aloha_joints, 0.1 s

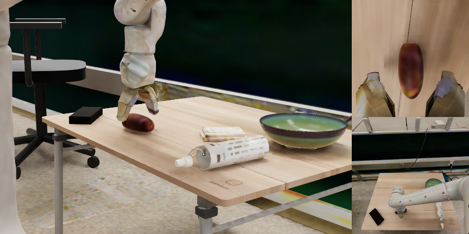R joints -7 53 69 103 -57 65 -11, 428 55 43, 1 1 -100, -100 -9 -1, 96. Camera -315 -1005 323, 62 76 -21, 77 -63 0
[-0.123, 0.931, 1.201, 1.795, -0.987, 1.136, -0.199, 0.82]

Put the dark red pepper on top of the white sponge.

[-0.105, 0.969, 1.180, 1.793, -1.021, 1.126, -0.181, 0.48]
